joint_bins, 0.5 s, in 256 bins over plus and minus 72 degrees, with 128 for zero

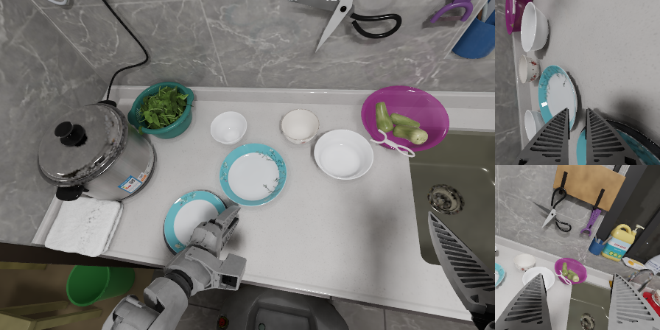R joints -70 13 -26 -168 -103 -61 69, 455 -242 369, 92 -8 -37, 6 -93 35, 118. L joints 68 38 24 -133 69 30 -53, 480 150 68, 69 -15 -71, -70 12 -71, 30. Camera 357 1 694, 39 20 -90, 16 -98 -15

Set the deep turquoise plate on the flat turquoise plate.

128 128 128 128 128 128 128 251 124 124 132 132 130 129 126 66
